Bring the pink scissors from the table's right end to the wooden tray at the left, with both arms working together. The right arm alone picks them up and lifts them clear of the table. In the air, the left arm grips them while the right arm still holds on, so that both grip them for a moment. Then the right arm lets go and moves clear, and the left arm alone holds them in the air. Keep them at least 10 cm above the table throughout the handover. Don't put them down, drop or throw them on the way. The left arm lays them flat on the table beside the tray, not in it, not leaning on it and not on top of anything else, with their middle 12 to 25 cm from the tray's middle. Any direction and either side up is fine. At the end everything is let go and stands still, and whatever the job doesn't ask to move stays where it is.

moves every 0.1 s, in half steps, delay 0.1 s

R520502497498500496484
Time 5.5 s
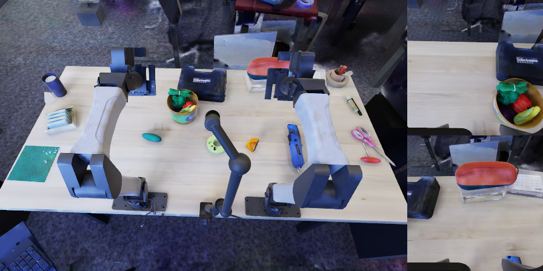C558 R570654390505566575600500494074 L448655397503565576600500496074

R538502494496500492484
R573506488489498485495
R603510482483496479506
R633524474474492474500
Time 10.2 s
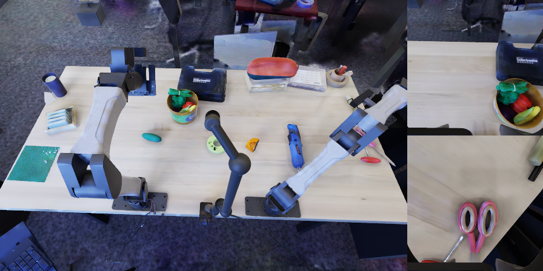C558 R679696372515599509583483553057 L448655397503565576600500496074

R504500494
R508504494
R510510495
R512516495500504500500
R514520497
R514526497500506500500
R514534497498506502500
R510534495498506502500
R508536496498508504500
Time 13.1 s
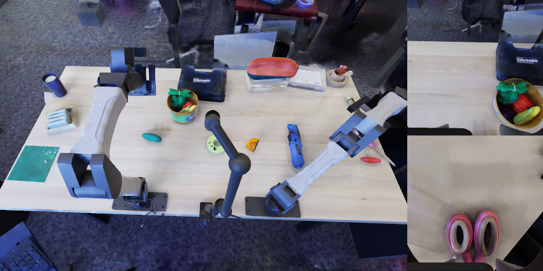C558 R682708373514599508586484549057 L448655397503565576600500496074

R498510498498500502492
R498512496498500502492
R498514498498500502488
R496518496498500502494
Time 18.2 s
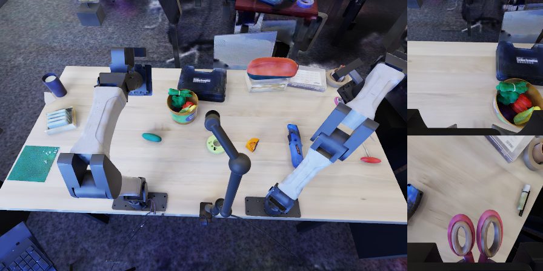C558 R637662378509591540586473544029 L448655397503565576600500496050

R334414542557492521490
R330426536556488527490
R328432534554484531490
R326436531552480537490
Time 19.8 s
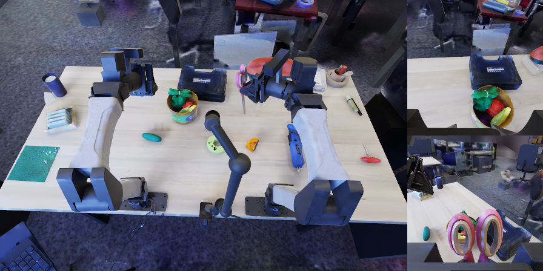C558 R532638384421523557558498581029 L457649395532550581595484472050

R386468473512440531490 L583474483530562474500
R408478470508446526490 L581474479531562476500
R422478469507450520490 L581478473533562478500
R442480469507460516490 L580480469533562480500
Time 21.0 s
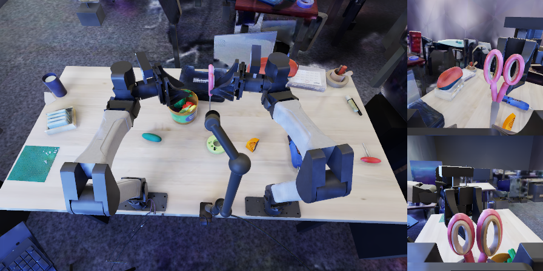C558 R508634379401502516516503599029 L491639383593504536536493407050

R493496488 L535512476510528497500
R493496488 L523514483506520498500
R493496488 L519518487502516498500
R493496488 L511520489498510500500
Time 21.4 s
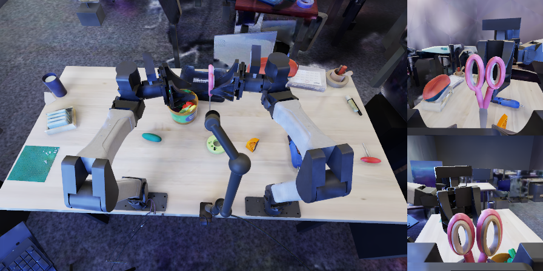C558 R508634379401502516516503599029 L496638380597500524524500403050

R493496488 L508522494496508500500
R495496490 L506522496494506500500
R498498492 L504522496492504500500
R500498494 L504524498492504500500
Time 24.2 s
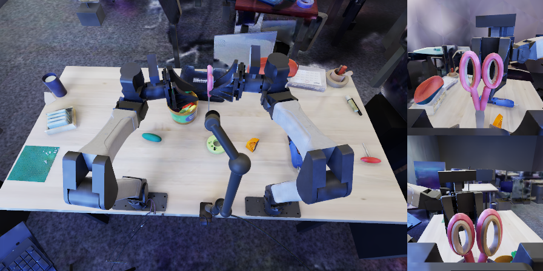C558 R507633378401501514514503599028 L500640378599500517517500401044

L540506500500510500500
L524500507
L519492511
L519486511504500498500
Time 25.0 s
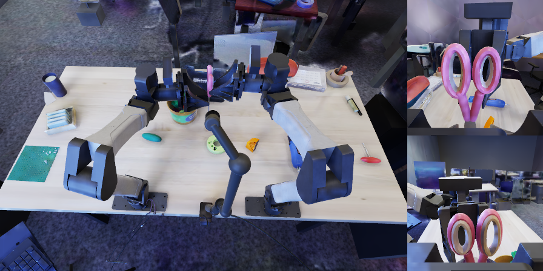C558 R507633378401501514514503599028 L509643376600500508508497400046

L515484511504500500500
L513484511
L509486513
L507492510502498500460
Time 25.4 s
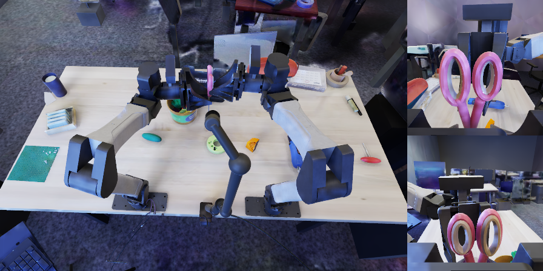C558 R507633378401501514514503599028 L511641376600500507507498400046

L504494508502498500460
L505494510502498500467
L504492504502502500483
R500500504 L504492504502502500483
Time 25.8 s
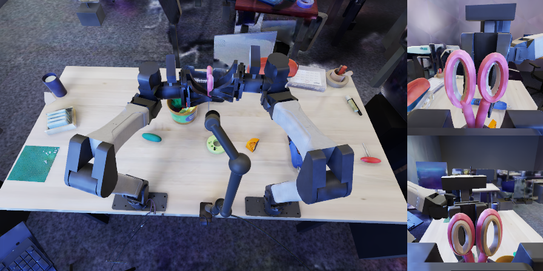C558 R507633377401501512512503599028 L511642377600500509509498400017

L504492504502502500483
L504492504
L504492504
L504492502
L502494502
L502494500
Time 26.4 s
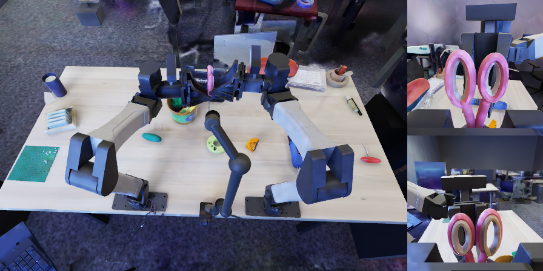C558 R507633377401501513513503599028 L511642378600500508508498400017

L502494500
L502494500
L502494500
R498502500500500500529 L502494500
R498502500500500500529 L502494500
R498502498500500500528 L502494500
R500502500500500500507 L500494500
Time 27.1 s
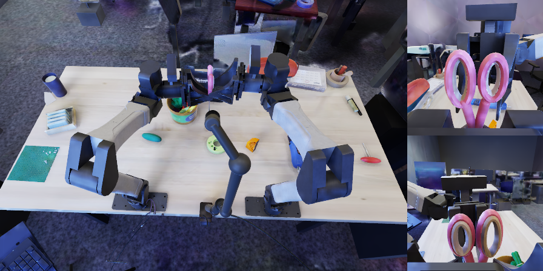C558 R507633378401501513513503599054 L511641378600500508508498400017

hold
R502504500
R502504500
R502504500
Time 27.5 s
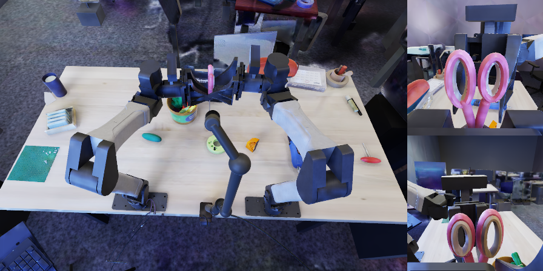C558 R507633378401501513513502599056 L511641378600500508508498400017

R502504500
R518504497
R532504496
R558504495498504500500
R580502493498510500500
R594500494498520500500 L482498499498494500490
R598498496498526500500 L464494500498490502490
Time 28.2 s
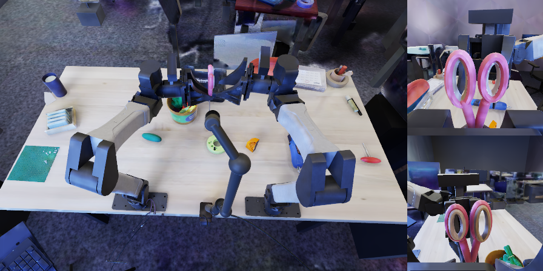C558 R518633379403500522522501597056 L511641378600500508508498400017

R590502501496532500500 L428492502494480504490
R581508507494536500500 L398488504491472509490
R565512510490536501500 L364494510485462513490
R555514515490538503500 L347502513479456517490
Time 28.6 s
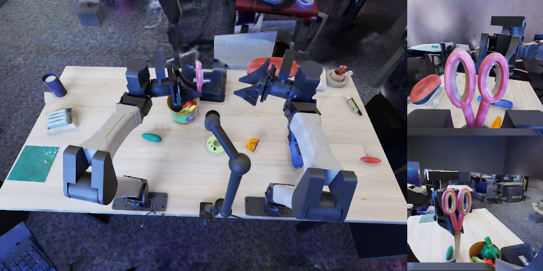C558 R531631380408500540540498592056 L497638380597503523523496403017

R547514517490536503500 L335512518473452524490
R541514518490532503500 L335524516468450526490
R533512518490526503500 L340540510460452528490
R527514514490520503500 L344560507454452529490
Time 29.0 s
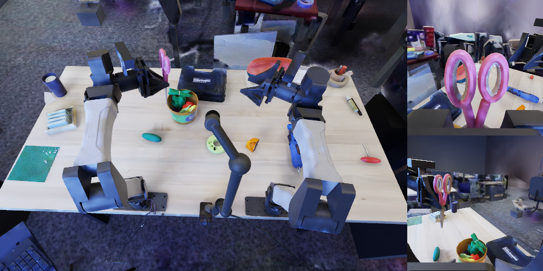C558 R536631382415499553553498585056 L468633388584516551553495415017

R519516509490514503500 L346576505450452531490
R514516505490510503500 L350580501448450533490
R512514501490506503500 L354580499448454537490
R510512501490504503500 L356576499448454541490
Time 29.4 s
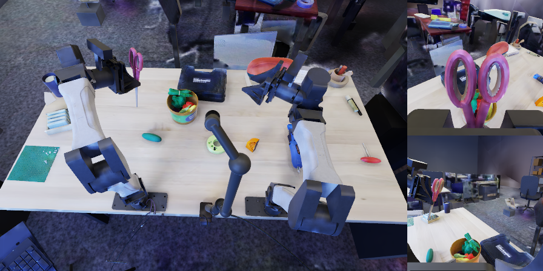C558 R537631383418499557557498582056 L445640392566537565573488432017

R510512499490504503500 L356582499447456543490
R510512499490504503500 L356586497445458543490
R510512499492504502500 L357596493441460544490
R510512499492504500500 L357600491439462544490
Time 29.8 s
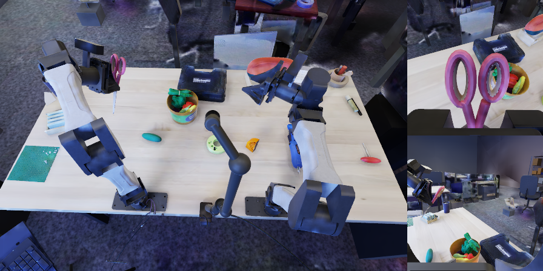C558 R537632383418499557557499582056 L421651395539567563589491455017

R510512499492504500500 L365610484434466542490
R508510500492504502500 L369614482432468542490
R508508500492502502500 L376626477430474538490
R508508500494502502500 L382634475428476536490
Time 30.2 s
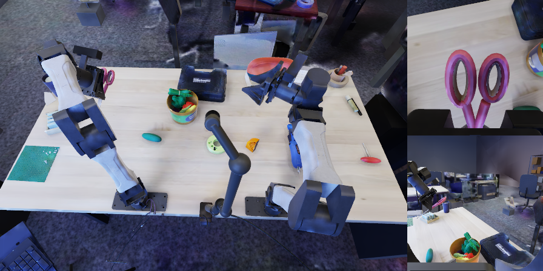C558 R537632383418500558558500582056 L402668395517589542595497470017

R508508500494502500500 L400638474430480530490
R508508500494502500500 L416638473435484526490
R508508500494502500500 L438624474445488521490
R508508500494502502500 L453610477455492517490
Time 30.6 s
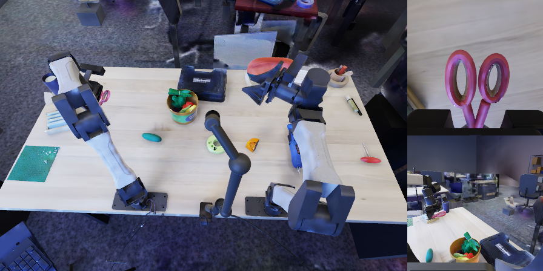C558 R537632383418500558558500582056 L389691392504599510597498477017

R508508500494502502500 L467590486473494514490
R508508500494502500500 L476578495487498511490
R508508500494502500500 L484566499496498508490
R508508500494502500500 L492564498496498506490
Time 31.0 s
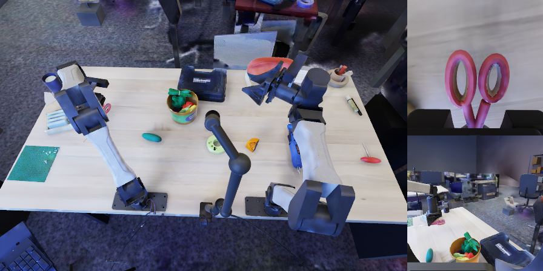C558 R537632383418500558558500582056 L385701391501600501598499479017

R508506500494502502500 L494560496
R508506500494502502500 L496554496
R508506500494502500500 L500546494
R508506500494502500500 L502540492
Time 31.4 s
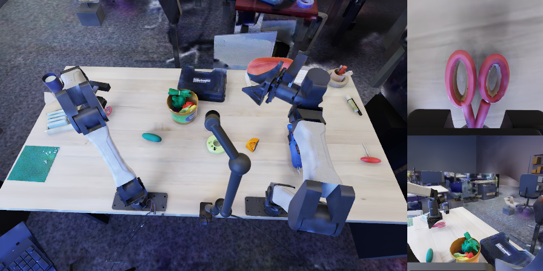C558 R537632383418500558558500582056 L384707392499600501598501479017

R508506500494502500500 L501534490
R508506500494502500500 L503530490494498500490
R508506500494502500500 L503528488494498498490
R508506500 L505526486492498498490
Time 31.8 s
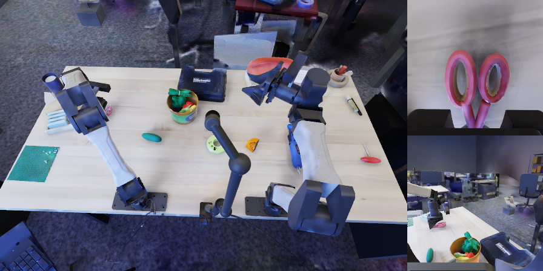C558 R537632383418500558558500582056 L384708392498600502598502479017

R508504500 L505526486492498498490
R508504500 L505526486492498498490
R508504500 L505526486492498498490
R508504500 L505526486492498498490
R508504500 L505526486492498498490
R508502500 L505522486494498498490
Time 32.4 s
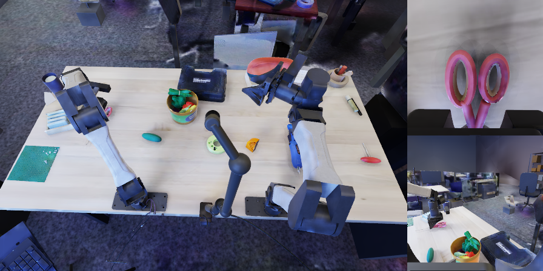C558 R538633383418501558558501582056 L384709392499600502598502479017

R504500500 L503514490
L500504498
R500496498 L500504498
R500494498 L500504498
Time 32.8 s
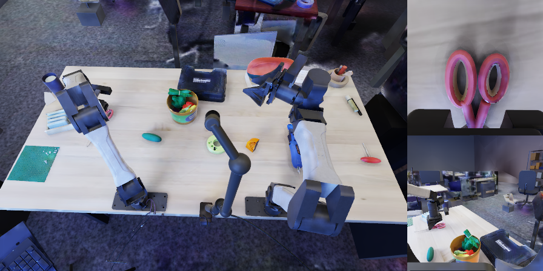C558 R538634383419502559559503581056 L385711391499600500598501479017

R500494500 L500504498
R500494500 L500504498
R500494500
R500494500
R500494500
R500494500
R500494500
R500494500
R500494500 L500504498
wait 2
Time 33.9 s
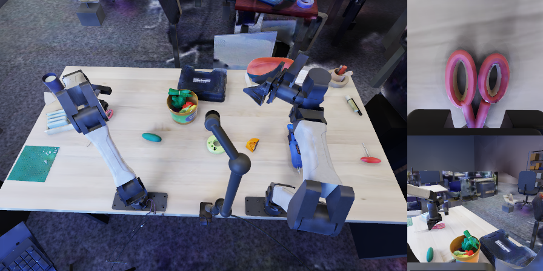C558 R539633383419501559559502581056 L385711391499600499598501480017

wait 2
L500504498500500500533
L500504498500500500533
L500504498500500500531
L514506495498502494510
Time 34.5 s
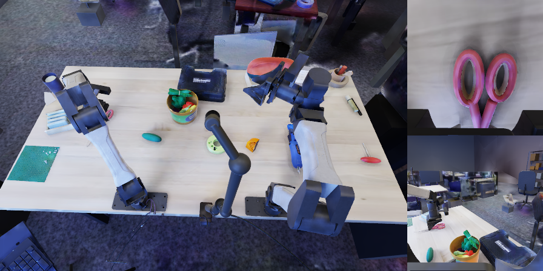C558 R539633383419501559559502581056 L381710391493600501598507480051

L526508492497502488500
L526506492495502488500
L526506492495502488500
L526494492495502488500
L526482492495502488500
L524456493497502490500
L522428495500502492500
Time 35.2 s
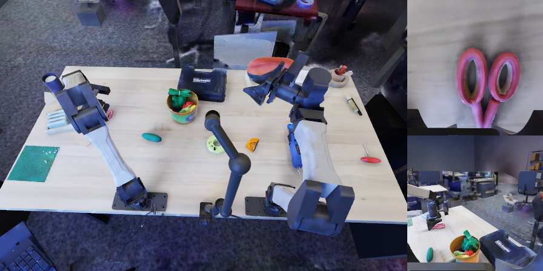C558 R539633383419501559559502581056 L383710390496600498598503480050

L516396499508502500500
L514372499514502503500
L516364495518502507500
L516364493521502509500
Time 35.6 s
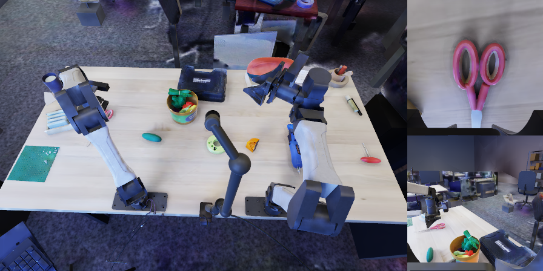C558 R539633383419501559559502581056 L384701389496600499598503480050

L516390495519502509500
L516416493514502507500
L512444497510500503500
L510460497508500502500
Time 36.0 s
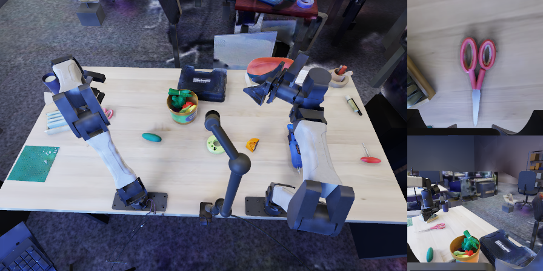C558 R539633383419501559559502581056 L385688388492599506597509480050

L510468497
L508470498
L508470498
L508470498
L508470498
L508468498
L508472498
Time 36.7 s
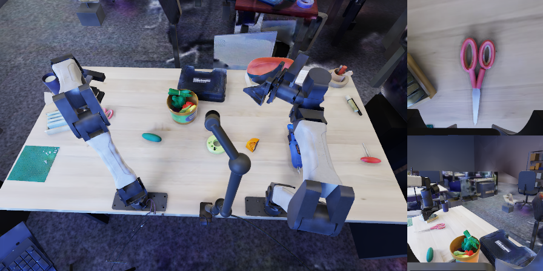C558 R539633383419501559559502581056 L385686388491599507597510480050

L506480500
L506490500
L504492502
L504492502
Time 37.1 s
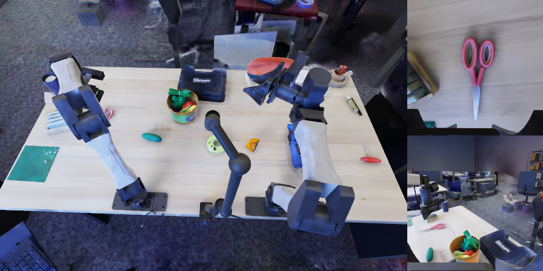C558 R539633383419501559559502581056 L386685388491599508597511480050

L504492502
L504492502
L504492502
L504492502
L504492502
L504492502
L504492502
L502492504
L500492504
L500492504
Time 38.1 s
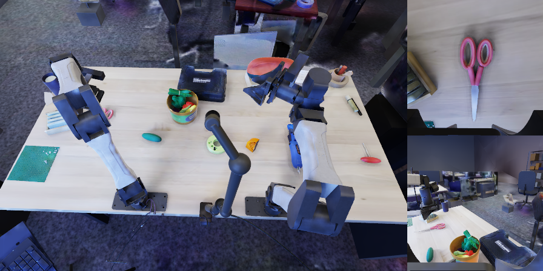C558 R539633383419501559559502581056 L386685387492599508598510480050

L498492504
L498492504
L498492504
L498492504
L498492504
L498494504
L498494504
L498496504
L498496504
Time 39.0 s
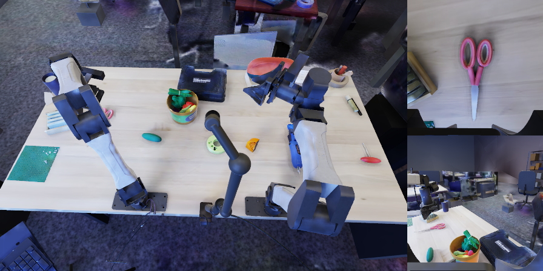C558 R539633383419501559559502581056 L386684387491599508597510480050

L498498504
hold
hold
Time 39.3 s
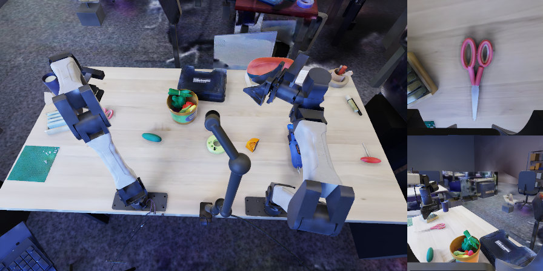C558 R539633383419501559559502581056 L386684388491599508597510480050

done
